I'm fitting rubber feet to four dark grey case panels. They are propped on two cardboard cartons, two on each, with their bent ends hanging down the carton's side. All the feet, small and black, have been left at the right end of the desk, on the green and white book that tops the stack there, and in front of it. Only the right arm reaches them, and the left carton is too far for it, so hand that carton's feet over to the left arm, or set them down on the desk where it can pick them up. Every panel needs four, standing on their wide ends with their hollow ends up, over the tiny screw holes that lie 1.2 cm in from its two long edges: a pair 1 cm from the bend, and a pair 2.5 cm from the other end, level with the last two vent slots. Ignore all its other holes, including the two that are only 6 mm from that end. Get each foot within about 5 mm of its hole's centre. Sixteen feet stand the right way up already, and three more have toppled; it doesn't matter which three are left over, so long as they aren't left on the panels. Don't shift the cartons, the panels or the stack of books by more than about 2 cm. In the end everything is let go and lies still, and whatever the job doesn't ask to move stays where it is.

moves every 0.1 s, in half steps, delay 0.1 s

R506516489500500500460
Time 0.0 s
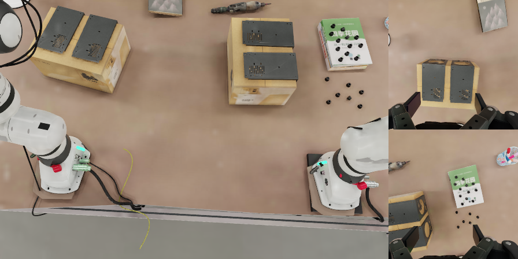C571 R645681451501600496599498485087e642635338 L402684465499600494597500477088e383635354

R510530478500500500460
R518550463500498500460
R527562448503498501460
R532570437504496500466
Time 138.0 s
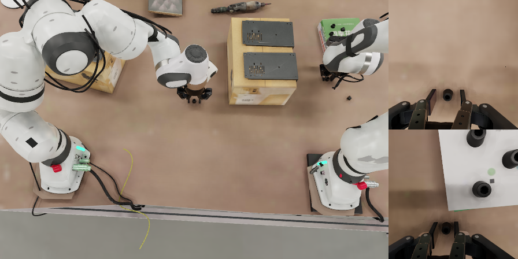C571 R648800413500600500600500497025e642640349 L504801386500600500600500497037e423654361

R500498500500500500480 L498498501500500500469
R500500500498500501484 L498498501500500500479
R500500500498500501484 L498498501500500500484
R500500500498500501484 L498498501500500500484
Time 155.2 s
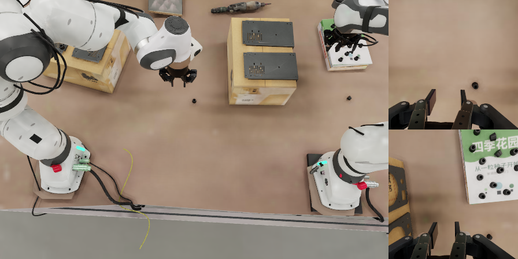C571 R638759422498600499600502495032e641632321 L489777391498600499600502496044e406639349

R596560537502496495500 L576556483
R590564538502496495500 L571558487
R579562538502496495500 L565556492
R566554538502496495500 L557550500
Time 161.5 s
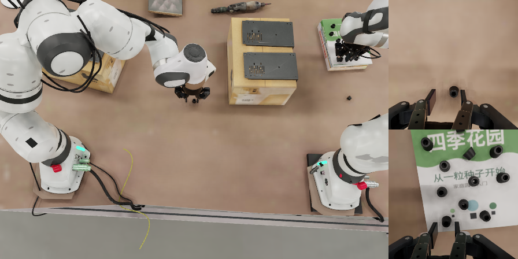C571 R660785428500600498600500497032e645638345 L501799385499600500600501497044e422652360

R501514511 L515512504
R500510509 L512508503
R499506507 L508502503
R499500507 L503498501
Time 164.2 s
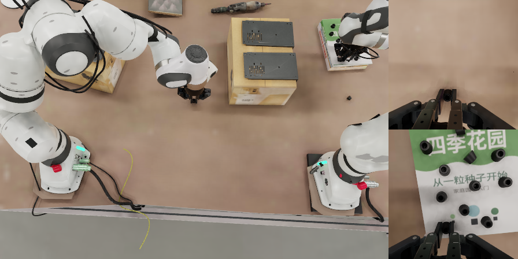C571 R660787429500600499600500497016e646639347 L503801386499600500600501497017e423653361

R500498500502500499484 L502500499499500498484
L502500499499500498485
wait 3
L504500498
R496480495 L502488499
R491460495 L500476500
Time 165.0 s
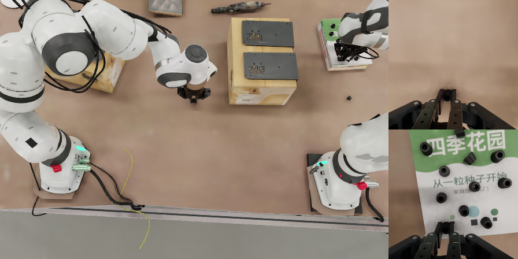C571 R660787430500600500600500497015e646639347 L503801386499600500600501497016e423653361

R476438491 L494460505
R463420486 L486450509
R443416478 L474446516
R435416473 L466446518
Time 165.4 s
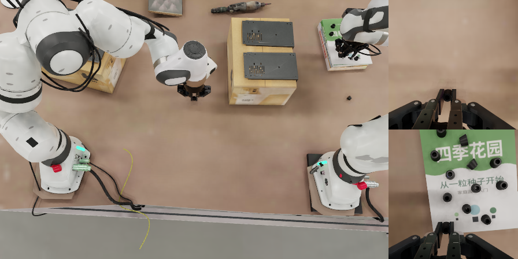C571 R657779430500600502600500498015e645637341 L503796387501600500600499498016e420651360

R430422468 L461448520
R428430467495502498490 L458452519
R425436466495504498490 L456454520
R426440468495504498490 L456458520
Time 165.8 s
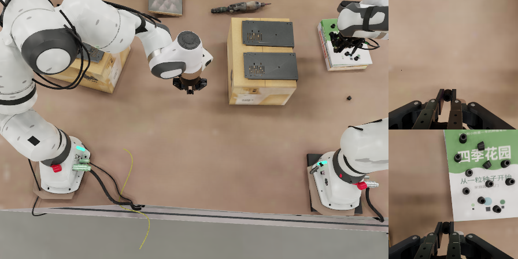C571 R646768428499600502600501499015e642633331 L499789391502600500600498498016e415646358

R421446468495504498490 L457458522
R420448469495504498490 L456460525
R420450469495504498490 L458460524
R416454471495504498490 L456462525
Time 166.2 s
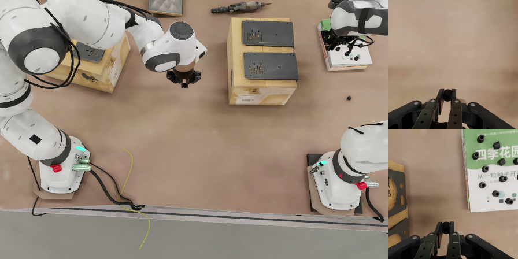C571 R634760425499600502600501499015e640632323 L493783396501600500600499498016e410643356

R414456471495506498490 L456462525
R414458471496506500490 L455464523
R411460470496506500490 L456464525
R408462472496506500490 L456464525
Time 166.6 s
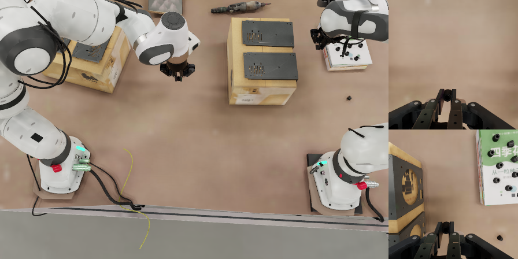C571 R622754422500600502600500500015e639631318 L487779401501600501600499498016e406640353

R407462475496506500490 L458464524
R405464476496506500490 L458464524
R404464478494506501490 L459464526
R404466478494506501490 L459466526
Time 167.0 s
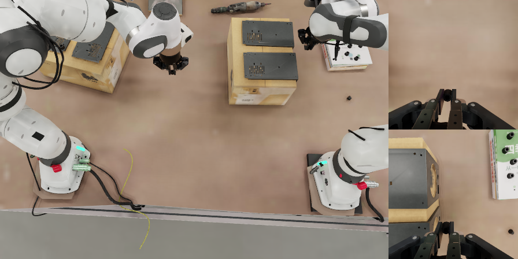C571 R608750418501600503600499499015e637631314 L481774405501600501600499498016e402638351

R402468479494506501490 L457466526
R400472480494506501490 L456466529
R400474480494506501490 L456466529
R399476481494506501490 L456466529
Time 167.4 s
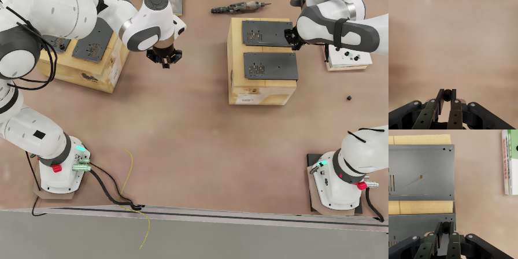C571 R595746415500600503600500499015e636631312 L475770410501600501600499498016e398636348

R396480480494504501490 L457466531
R396484480492504502490 L458466528
R394488481491506500490 L459466530
R392494481491506500490 L459466530
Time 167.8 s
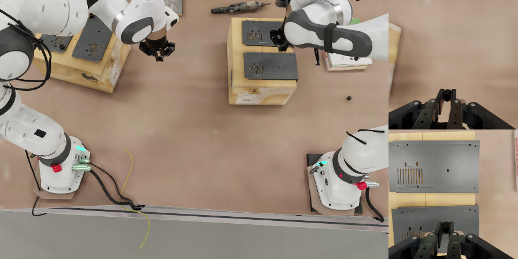C571 R581743412500600504600500500015e635631312 L469765415501600501600499498016e395634346

R393496483491506500490 L459466530
R393500483491506500490 L459466530
R393504483491506500490 L459464530
R395504482490504498490 L459464530
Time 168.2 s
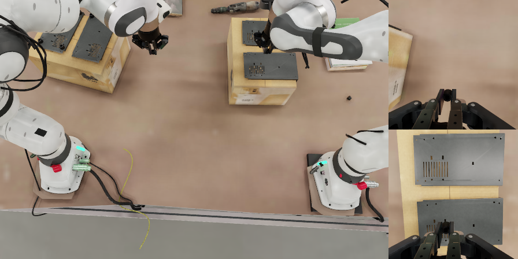C571 R567742408499600504600501499015e632632315 L462761420501600501600499498016e393633344

R395510482490504498490 L460464532
R395512482492504497490 L462464533
R398516483492504497490 L463466535
R398520483494504496490 L466466536
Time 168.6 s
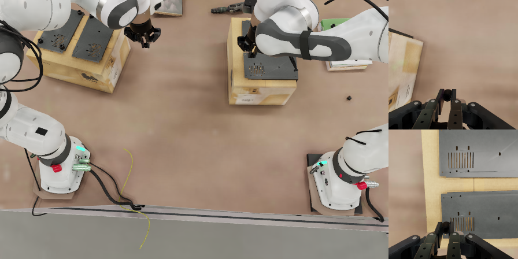C571 R552742404498600503600502499015e629632320 L456757425500600501600500498016e391633342

R398526483494504496490 L467464537
R398528483494504496490 L467464537
R399536481494506496490 L466466540
R399542481495506498490 L466466540
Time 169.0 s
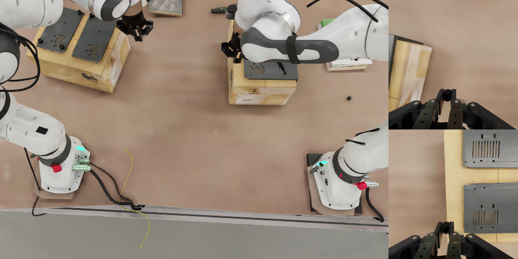C571 R539745400499600502600501500015e625634326 L449753430500600502600500498016e389632340

R399546483495506498490 L466468540
R401554482496504500490 L465472543
R404560483496504500490 L465474543
R406566482496504500490 L465476543
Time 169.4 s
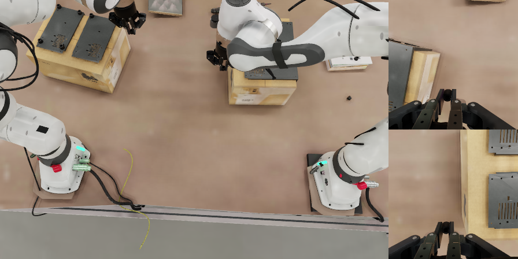C571 R528750395500600502600500499015e620637333 L443749435500600502600500498016e388632340

R410574482496506500490 L463480544
R415580482496506500490 L463484544
R420582484497506499490 L461486544
R427588485497506499490 L462494546
